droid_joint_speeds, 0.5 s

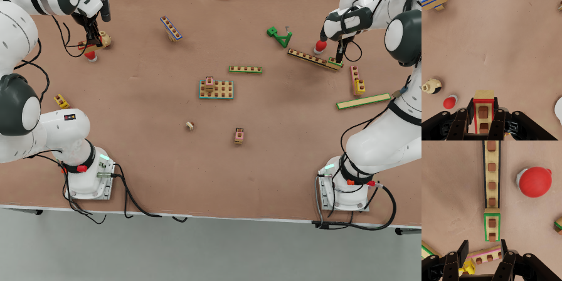R joints 11 17 -9 -126 -15 134 -56, 522 -548 95, -10 -23 -97, 94 -35 -2, 55. L joints 17 -29 -25 -142 -12 115 76, 400 462 296, 0 0 -100, -97 -26 0, 32. Camera -307 -3 1138, 36 2 -93, 5 -100 -1

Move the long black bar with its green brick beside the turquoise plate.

[-0.01, 0.01, 0.01, 0.01, 0.00, 0.00, 0.00, 0.38, 0.00, 0.00, 0.00, 0.00, 0.00, 0.00, 0.00, 1.00]
